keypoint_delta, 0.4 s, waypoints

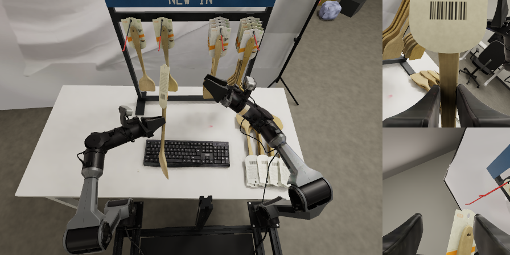R 56 484 459, -81 -44 38, 12 50 85, 49. L -108 622 400, 84 17 52, 51 -57 -64, 17. Camera 1016, 0 86 51, 100 0 0

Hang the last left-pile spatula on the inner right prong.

R496490498504490463478499469 L527462490507472479532451462
